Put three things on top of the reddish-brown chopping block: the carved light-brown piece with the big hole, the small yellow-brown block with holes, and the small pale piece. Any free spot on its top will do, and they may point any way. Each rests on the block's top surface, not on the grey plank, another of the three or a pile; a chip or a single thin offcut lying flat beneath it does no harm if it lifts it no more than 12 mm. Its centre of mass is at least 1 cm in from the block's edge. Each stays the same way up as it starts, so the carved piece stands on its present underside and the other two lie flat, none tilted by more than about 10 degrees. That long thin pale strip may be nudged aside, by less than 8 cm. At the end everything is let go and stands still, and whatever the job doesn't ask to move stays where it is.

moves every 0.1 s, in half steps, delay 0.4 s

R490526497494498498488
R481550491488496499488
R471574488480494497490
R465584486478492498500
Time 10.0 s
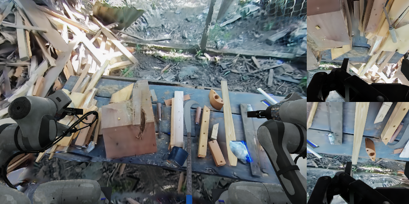C556 R626690357501588547400501500089e608646209 L403690362500588547400498502089e417646212

R463588487476492498500
R463588487476494498500
R463588487476494498500
R463588489476494498500
R463588491476494500500
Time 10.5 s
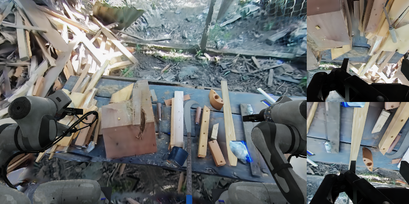C556 R622702355501593538400502496077e608644211 L403690362500588547400498502089e417646212

R461586493476494500500
R462588495478496500500
R460588495478496500500
R458590495478496500500
R458590495478496500500
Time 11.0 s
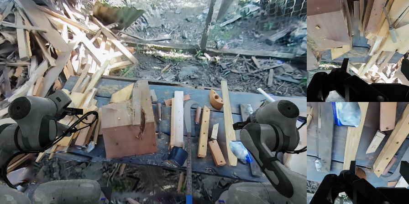C556 R616719351501597523400503491077e610638218 L403690362500588547400498502089e417646212

R458590495476496500500
R458590495476496500500
R458590495476496500500
R458590495476496500500
R460586497478496500500
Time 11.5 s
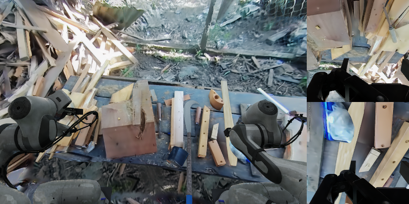C556 R610735348502600508401503486077e611630231 L403690362500588547400498502089e417646212

R462576501480496501500
R466562504484498501500
R475538510488500501500
R477530512490500501500
R479524512492502501500
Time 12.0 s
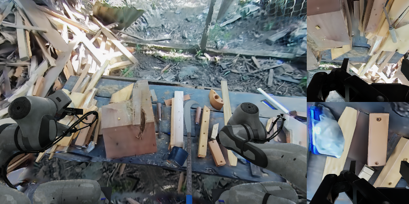C556 R604752344503600494402502480077e611623248 L403690362500588547400498502089e417646212

R477522512494502500500
R479522512
R479520512496502502500
R481518509494502502500
R481516509
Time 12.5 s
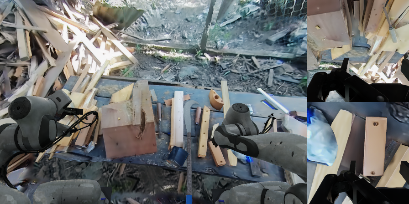C556 R602759344504599487402501478077e610620260 L403690362500588547400498502089e417646212

R481516511496502502500
R483510511
R485506511
R487500511
R489498513
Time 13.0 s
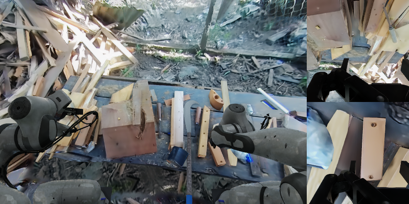C556 R600762343504599484403501478077e609619265 L403690362500588547400498502089e417646212

R489498513
R489498511
R491498509
R492500507
R496500504
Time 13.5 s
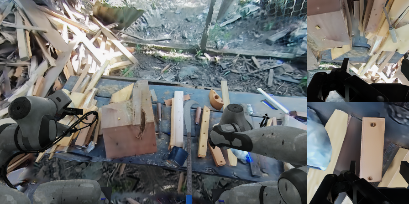C556 R600763343504598483403500478077e609619268 L403690362500588547400498502089e417646212

hold
hold
hold
hold
hold
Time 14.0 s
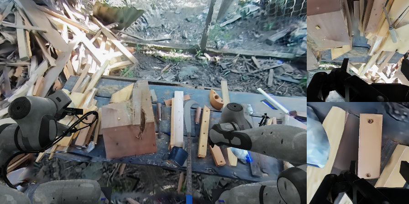C556 R598763345503599483402500479077e609619269 L403690362500588547400498502089e417646212

R505522490
R511546479
R514568471
R516578467
R516570471
R516558477
R517548481
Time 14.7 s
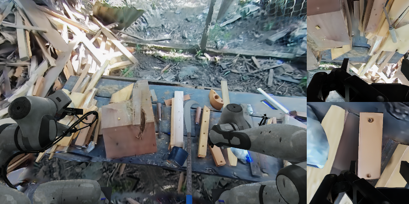C556 R598767344503599484402500479077e608619272 L403690362500588547400498502089e417646212

R517540485
R515532485
R515522487
R515518487
R515516487
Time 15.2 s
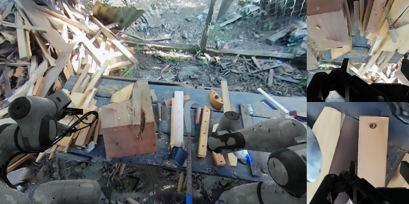C556 R599778341503599483402499479077e607620282 L403690362500588547400498502089e417646212

R517518485
R517520483
R517516483
R515512485
R515506489
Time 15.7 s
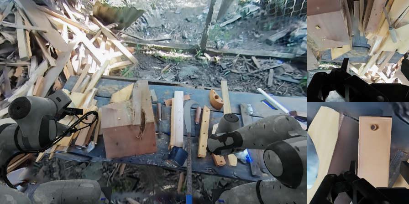C556 R599781340502599483402499479077e607621286 L403690362500588547400498502089e417646212

R515502491
R515500491
R515500491
R514500493
R510498495500498498460
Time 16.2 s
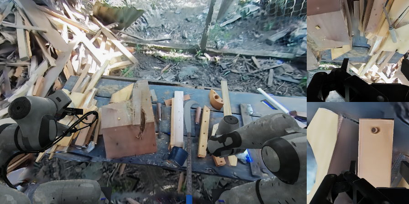C556 R599783339502598483402499479077e607622289 L403690362500588547400498502089e417646212

R506498498500500498460
R502496500500500498460
R500496500500500500460
R500496500500500500460
R500496498500500500460
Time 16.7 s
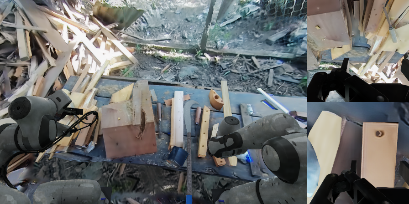C556 R601784338503598483402500479065e607622289 L403690362500588547400498502089e417646212

R500496500500500500460
R500496500500500500460
R498496500
hold
hold
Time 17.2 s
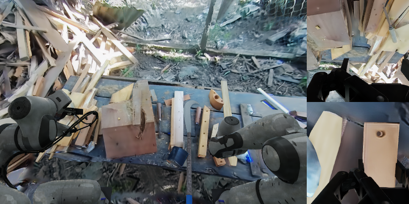C556 R601784338504598483402500479054e607622289 L403690362500588547400498502089e417646212

hold
hold
hold
hold
hold
hold
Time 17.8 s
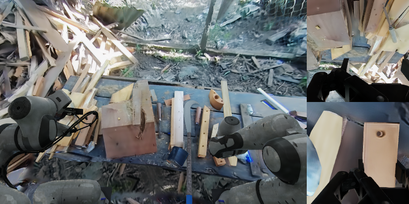C556 R601783338504599483402500479054e607621288 L403690362500588547400498502089e417646212

hold
R498478500
R498454500
R498428502
R496408504
R489398509
R479394512
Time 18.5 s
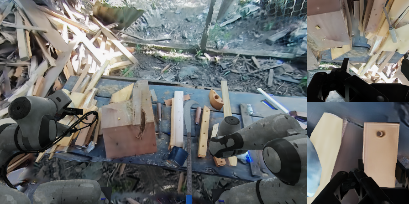C556 R601782337504598482402500479054e607621284 L403690362500588547400498502089e417646212

R459404521
R444412528
R426432537
R417446542
R409458547
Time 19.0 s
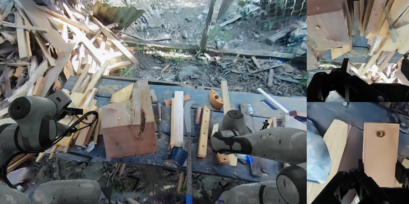C556 R601766338505598482402501479054e609619267 L403690362500588547400498502089e417646212

R407466549498504504490
R405470551496504504490
R404474553494504504490
R402478555494504502490
R402480557494504502490
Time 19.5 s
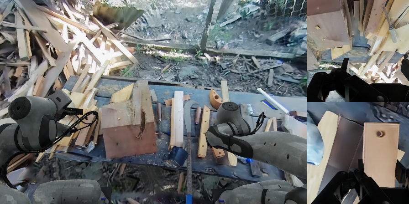C556 R589754343505599485402502478054e609620260 L403690362500588547400498502089e417646212

R400480557492504503490
R398480555492504505490
R398480555492504505490
R398480555492502505490
R396482556492502505490
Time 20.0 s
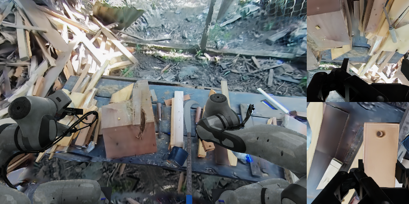C556 R575747351506599486402503480054e607620265 L403690362500588547400498502089e417646212

R396482556492502505490
R396484556492504505490
R396484556492504505490
R396484558492504505490
R396486558492502505490
